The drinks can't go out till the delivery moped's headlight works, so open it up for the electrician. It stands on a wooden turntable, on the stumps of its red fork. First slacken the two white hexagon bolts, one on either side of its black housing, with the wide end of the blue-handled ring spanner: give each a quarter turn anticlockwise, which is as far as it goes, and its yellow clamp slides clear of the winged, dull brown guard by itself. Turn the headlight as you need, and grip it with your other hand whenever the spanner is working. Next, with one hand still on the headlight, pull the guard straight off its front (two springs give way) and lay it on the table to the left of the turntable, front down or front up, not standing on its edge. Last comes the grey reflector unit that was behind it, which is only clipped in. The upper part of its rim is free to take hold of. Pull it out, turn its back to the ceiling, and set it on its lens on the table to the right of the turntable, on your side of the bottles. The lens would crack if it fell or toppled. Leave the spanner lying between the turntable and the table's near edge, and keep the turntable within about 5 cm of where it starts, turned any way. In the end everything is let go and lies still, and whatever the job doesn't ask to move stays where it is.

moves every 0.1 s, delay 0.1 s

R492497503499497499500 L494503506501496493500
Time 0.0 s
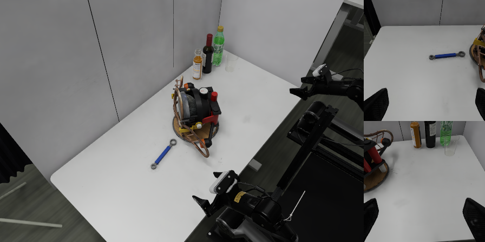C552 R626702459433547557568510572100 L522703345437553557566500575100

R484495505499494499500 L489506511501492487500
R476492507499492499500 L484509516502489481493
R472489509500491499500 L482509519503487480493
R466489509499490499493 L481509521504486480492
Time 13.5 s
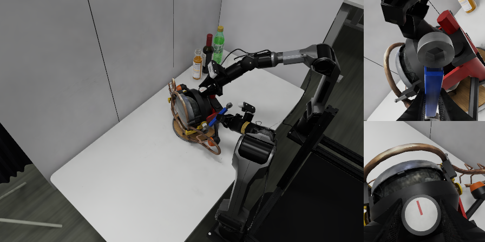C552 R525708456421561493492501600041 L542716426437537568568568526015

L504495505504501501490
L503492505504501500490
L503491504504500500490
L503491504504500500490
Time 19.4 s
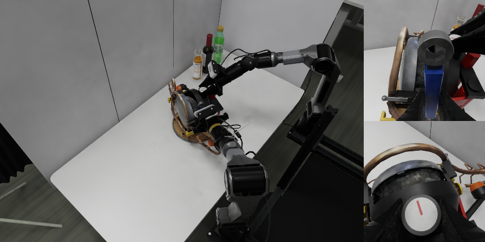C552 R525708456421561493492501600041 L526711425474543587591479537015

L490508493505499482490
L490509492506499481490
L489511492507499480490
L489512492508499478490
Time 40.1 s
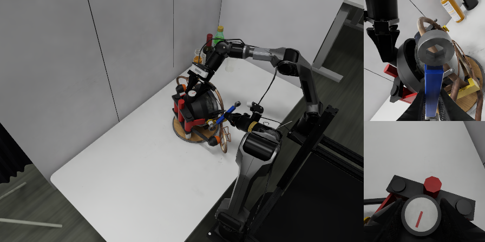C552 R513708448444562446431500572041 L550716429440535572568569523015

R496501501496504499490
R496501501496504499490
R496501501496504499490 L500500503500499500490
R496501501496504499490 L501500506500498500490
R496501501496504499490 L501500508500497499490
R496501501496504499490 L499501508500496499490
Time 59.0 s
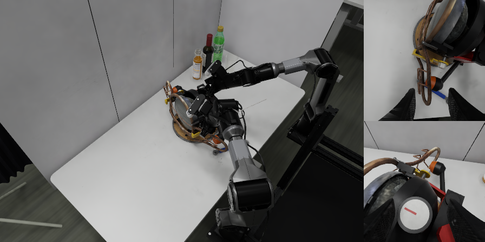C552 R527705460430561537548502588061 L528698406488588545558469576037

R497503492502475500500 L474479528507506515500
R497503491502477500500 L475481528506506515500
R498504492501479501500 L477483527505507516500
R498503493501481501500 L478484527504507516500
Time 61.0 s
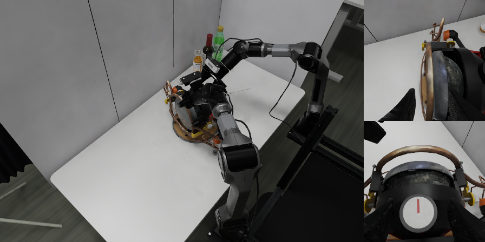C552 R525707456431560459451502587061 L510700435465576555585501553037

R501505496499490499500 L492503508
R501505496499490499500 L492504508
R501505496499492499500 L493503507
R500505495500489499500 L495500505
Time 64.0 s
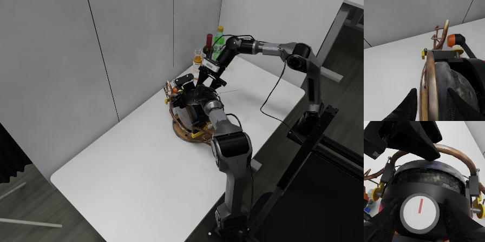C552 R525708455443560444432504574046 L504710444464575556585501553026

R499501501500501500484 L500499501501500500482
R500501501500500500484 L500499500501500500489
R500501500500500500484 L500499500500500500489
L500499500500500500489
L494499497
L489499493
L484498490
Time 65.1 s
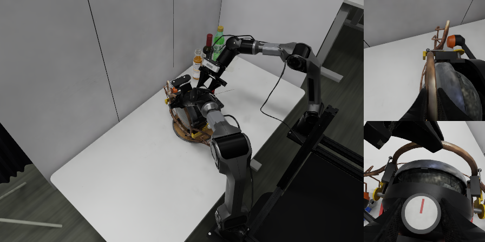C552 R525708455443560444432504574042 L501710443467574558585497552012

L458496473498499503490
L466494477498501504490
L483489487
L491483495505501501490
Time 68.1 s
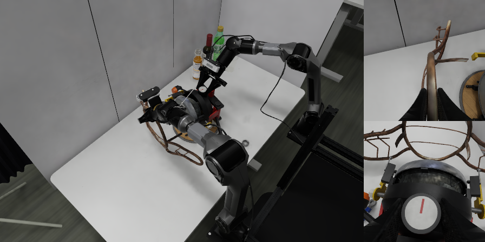C552 R525708455443560444432504574042 L474707422467574558584495555012

L491517462504499483490
L493515462506500483490
L494515461507500483490
L496515461509501483490
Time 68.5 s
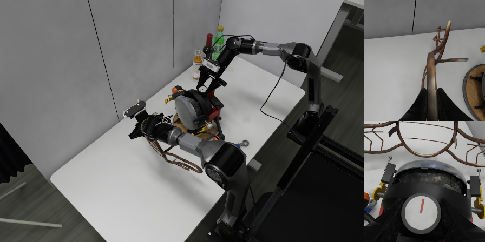C552 R525708455443560444432504574042 L468710409475575561580481556012

L498515462509502483490
R500500500500505500490 L500518464512502482490
R500500499500510500490 L502521466514502480490
R500500499500510500490 L506521477512502482490
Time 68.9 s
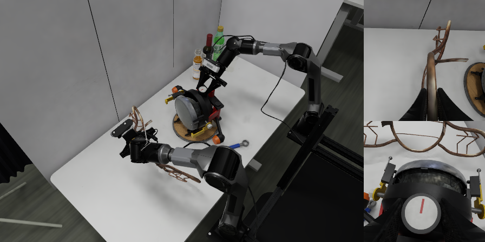C552 R525708455441560446434504575042 L462712395482571568576466556012

R500500499500515500490 L511527490509503485490
R501500498500519500490 L515532499507503488490
R500500497500523500490 L508534498505504490490
R500500497500524500490 L498533493503503492490
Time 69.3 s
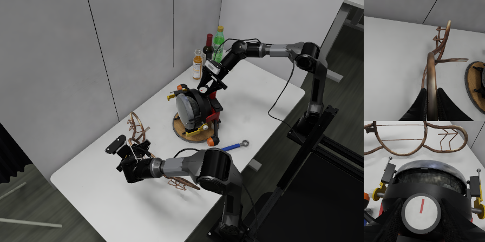C552 R525708454432560457449504586042 L460719389486568572573458553012

R500500497501524500490 L489533488502502494490
R500499497501524500490 L485540485500503497490
R500499498500517500490 L489538487498504498490
R500499498501516500490 L491544486497504499490
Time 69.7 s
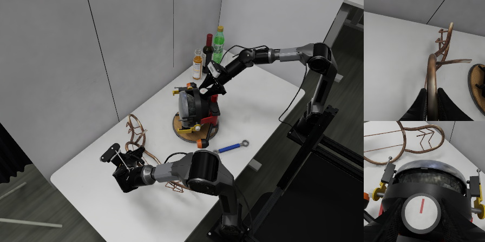C552 R526708453423560476473504596042 L455724386487565575571453553012

R500499497501517499490 L491550485496505500490
R499499498501514500490 L496547487496505499490
R500499498501513500490 L498553487495505499490
R500500498501513500490 L501557489495506498490
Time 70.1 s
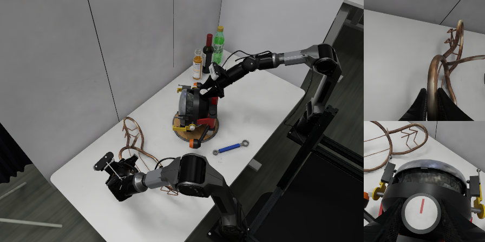C552 R526708452421560491491503600042 L448732381483565574572457555012

R500500498501510500490 L505550492496506497490
R500500499501509500490 L508554494496507497490
R500500499502508499490 L511557496496507497490
R500500499501507499490 L513555498497507497490
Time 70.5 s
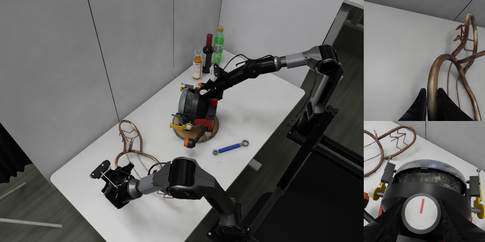C552 R526708452420560501504503600042 L442740378480567572572461557013

R500500500501507499490 L516554500497507496490
R500500500501507499490 L520549503498507495490
R500500500501507499490 L522546504498507494490
R500500500501506499490 L523543504498507494490
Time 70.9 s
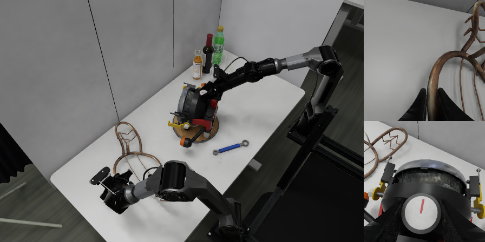C552 R526708452421560508512503599042 L440749376477568570574465558013

R501500501501504499490 L524538505499507494490
R500500500501508499490 L525532506499507493490
R500500500501512499490 L526527507500507493490
R499500500502519499490 L526525507500506492490
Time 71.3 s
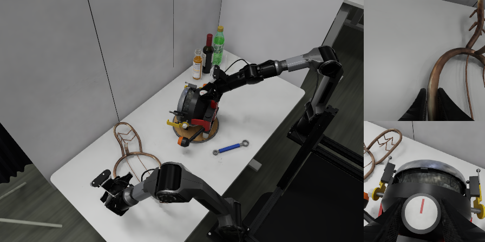C552 R526708451421560513519503598042 L439754375477568569574466558013

R499500499502523499490 L526524507500507493490
R498499499501525499490 L526524507500506492490
R498498499502525500490 L524520507500506494490
R498499499502526500490 L519513506500506496490
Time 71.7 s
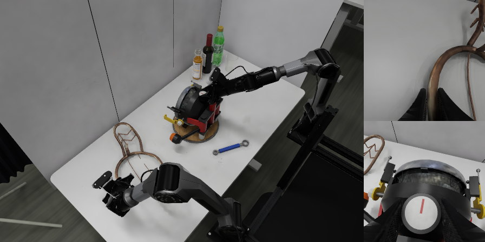C552 R525708451427560531541503591042 L441757375480569569573464558013

R498499499502526500490 L512505505500505498490
R498499499502526499490 L505499503501503499490
R498499499502525499490 L502497501
R498499499502522499490 L500496500
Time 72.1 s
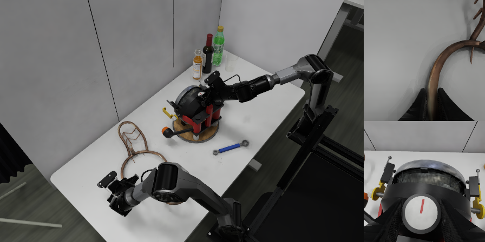C552 R525708450439560551565503576042 L446761377485571569575463554013

R498499500502520499490 L498495500
R499499500501512499490 L497495500
R500499500501506499490 L497496500
L497496499
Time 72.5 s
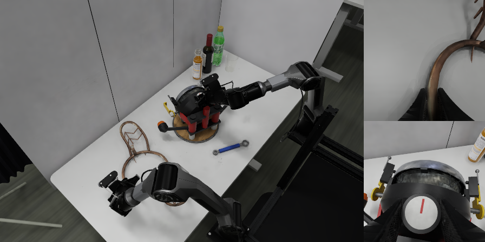C552 R524708449450560562579502562042 L446761377486571569576463553013

L497496499
L497496500
L498496501
L498496501
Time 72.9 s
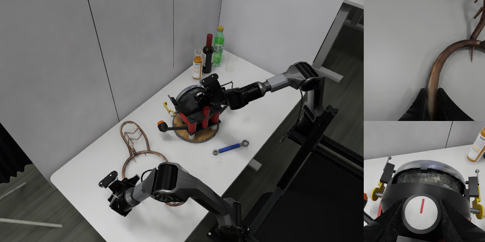C552 R524708449450560563579502561042 L446761377487571569576463553013

L498497501
L498497501
L498497500
L498497500
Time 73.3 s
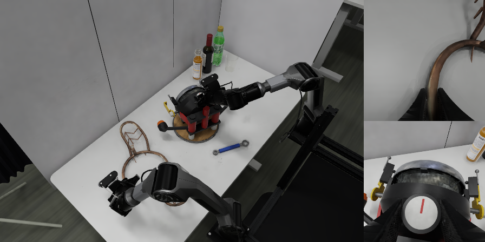C552 R524708449451560563580501560041 L446761377487571569576463553013

L498497500
L498497500
L498498500
L498498500
L498498500
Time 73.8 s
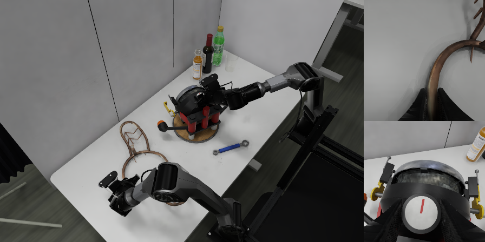C552 R524708449451560563580501560041 L446761377487571570576462553013

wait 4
R500499500500500500521 L500500500500500500520
R500500500500500500521 L500500500500500500520
R500499501499502502515 L500501500499500501515
R499497502497503504500 L500507497497500502500
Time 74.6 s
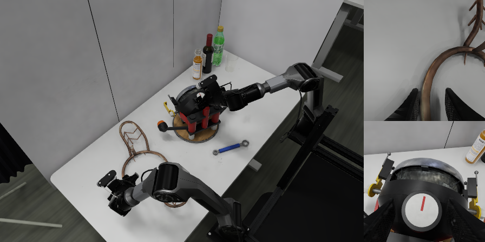C552 R524709449452560564578496563060 L446758378487568572575459553031

R499497502497503504500 L500509496496500502500
R499497502498503504500 L501509496496500501500
R499497501499502503500 L502508497
R500487498499495502500 L502491498
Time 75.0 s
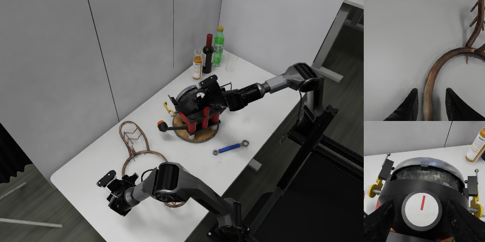C552 R524709449452560564579498561061 L445759377485569571575461554031

R502478496500488501500 L502473499
R504475496498484500500 L505460503499501500500
R505477497496483498500 L508455507499502499500
R506483500495485497500 L511457510498502499500
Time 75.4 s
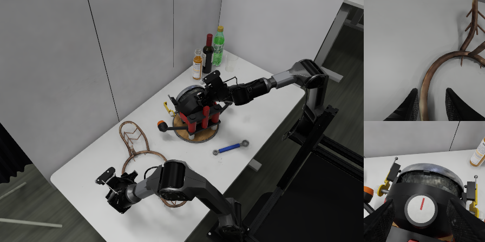C552 R525703448445561557573501569061 L445751377484571569575463555031

R507490505493487496495 L517461517497503499507
R507496509491489495495 L521465521496503500507
R507499511489490494500 L525467524495503500500
R505500507492493495500 L518479516496502500500
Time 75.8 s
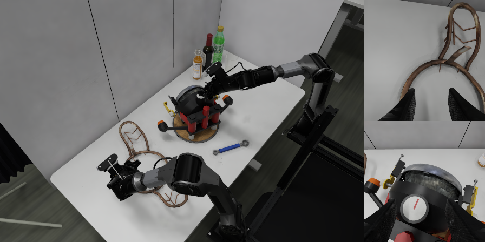C552 R528699450442568545564505576057 L450738382486573567577465554038

R504500507492492496500 L519483516495501501500
R504499509491491498500 L522483518495501502500
R505497512489490498500 L526479522494500502500
R503497508492493499500 L519484516496500501500
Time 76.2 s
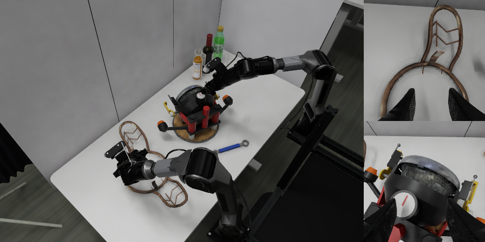C552 R530700454444576533559509580057 L457731388486576564579469553038

R504502508492492498494 L520485515496500502507
R506504511491491498494 L523485517496500503507
R508505515490489498500 L527481521496500505500
R505503511493492499500 L519486516497500503500
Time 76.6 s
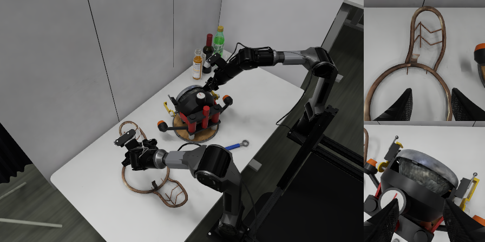C552 R532702457445581520554516583051 L465726395486578561581473553044

R506506510493492499500 L519486515498500504500
R508509512492492498500 L522484517498500505500
R511513515490490497500 L527480521498500506500
R509510511492493498500 L519485515499500504500
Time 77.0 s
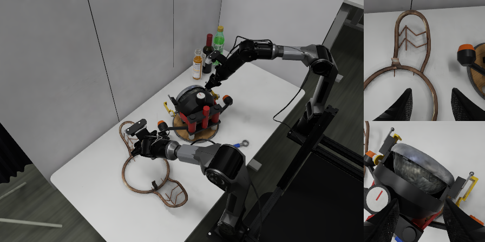C552 R535704462446584508548522585051 L473721401484579559583478552044

R508509508493493499494 L519486514500499504507
R507510507493493499494 L523485516500500505507
R507510508492492499500 L529481521501500506500
R505509506494495499500 L520484515501500505500
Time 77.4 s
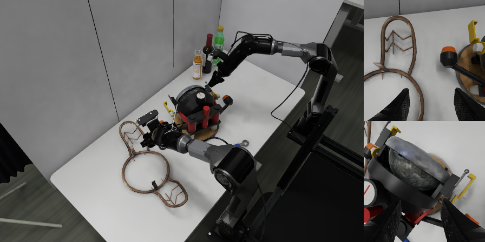C552 R538706466447585497543529586046 L482716406481579559584482550051

R503507502497497499500 L519485515502500505500
R501505500 L522484517502501506500
R500504499 L529481522503501506500
R500504499 L519485516503500505500
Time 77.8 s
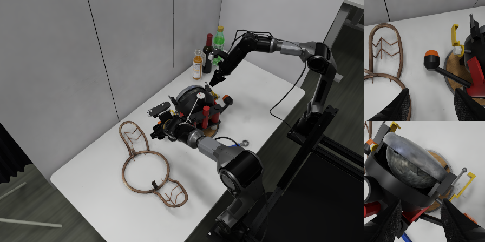C552 R538707467448585493540532586046 L491712412479577560587486548051

R501504499 L519485516503500505507
R501504500 L523484519504501506507
R500502501 L530482524505502506500
L520484518505501505500
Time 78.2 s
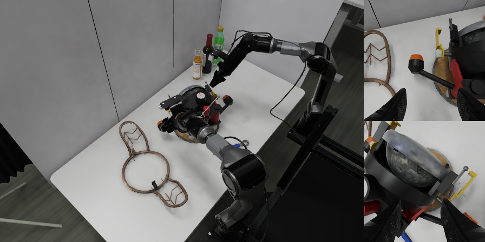C552 R539708467448585492540532586046 L499708418477576561588489546058

L520485520505502505505
L523484524505503506505
L530482529506503506500
L520485523505502505500
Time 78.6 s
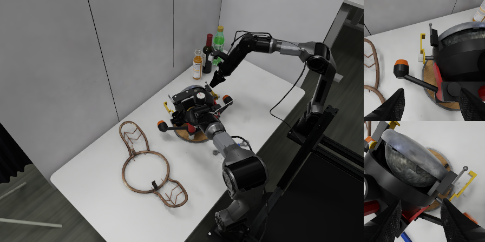C552 R539708467449585492540532586046 L508706423476573564590492542062

L520489524505502505500
L522492526505503506500
L525492528506503506500
L522492525505503505500
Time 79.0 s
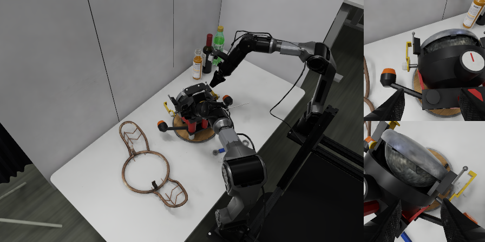C552 R539708467449585492540532586046 L516704430474570566592497539062

L518491521505502504507
L516492518505502503507
L513493516504502503500
L511494514504502502500
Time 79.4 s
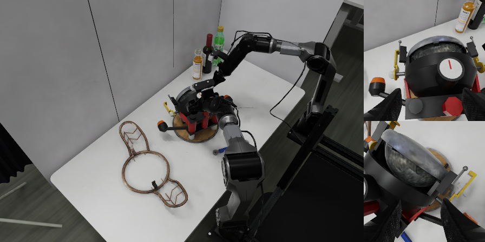C552 R539708467449585492540532586046 L522703435473567569593499537069

L509494513504502502500
L508495511503501502500
L508494511503501502500
L509494511503501501500
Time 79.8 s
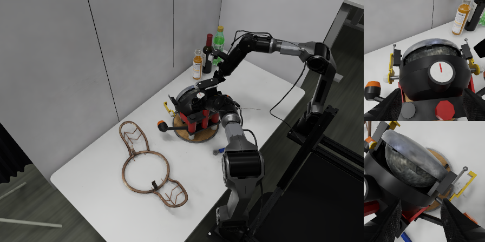C552 R539708467448585492540532586046 L525703437473565571593501536069

L507495510503501501500
L504496508
L502496506
L501496505
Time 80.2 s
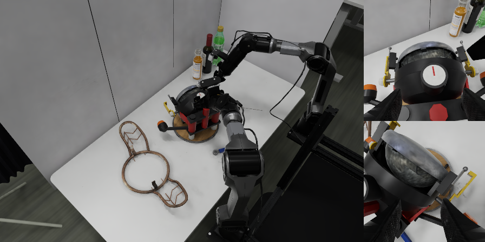C552 R539708467448585492540532586046 L527702439473564572594501535069

L501495505
L501496505
L501496504
L501498503
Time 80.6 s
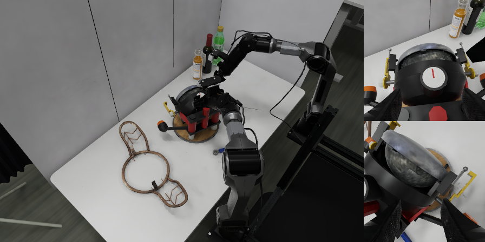C552 R539708467448585492540532586046 L527702440472564572594501535069

L501499502
hold
hold
hold
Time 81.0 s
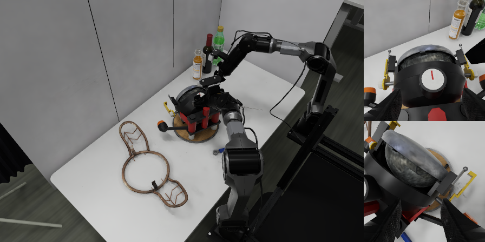C552 R539708467448585492540532586046 L527701440472563573594501535069

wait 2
L498508509
L496516518
L496514516
L493514516
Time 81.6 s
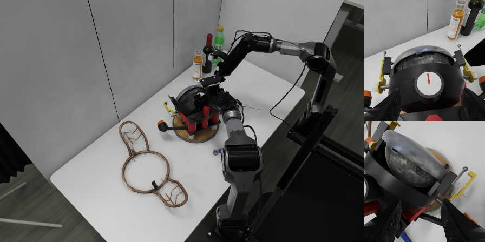C552 R539708467448585492540532586046 L527704444473563573594501534069

L490512515
L490511514
L491509510
L493506508
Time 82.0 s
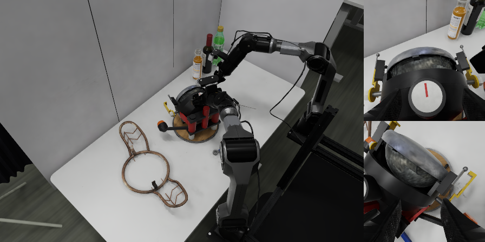C552 R539708467448585492540532586046 L526709449473563573594501534069

L494503504
L495501502
L495500500500499500460
L495499499500499500460
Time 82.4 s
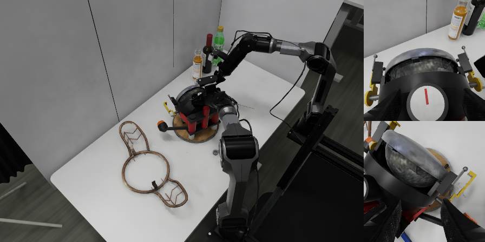C552 R539708467448585492540532586046 L525710450473563573594501534062

L496500499500499500470
L500500500500500500484
L500499500500500500484
L500499500501500500484
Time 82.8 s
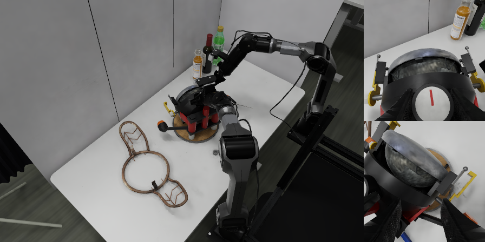C552 R539708467448585492540532586046 L524710450472563572594501535042

L499500500500505500490
L499500500500509500490
L499499500500513500490
L500499500501514500490
L500499500501513500490
